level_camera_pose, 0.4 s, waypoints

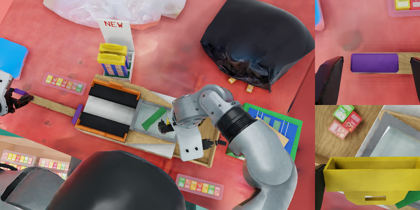R 54 649 109, -3 100 -3, -98 -3 -19, 74. L -399 732 218, 20 82 54, 94 1 -35, 54. Camera 788, 0 97 25, 100 0 0
R513662277497600497402497481074 L400683305520582554594501465054

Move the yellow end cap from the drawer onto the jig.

R510664278500600499426500433063 L400683305520582554594501465055
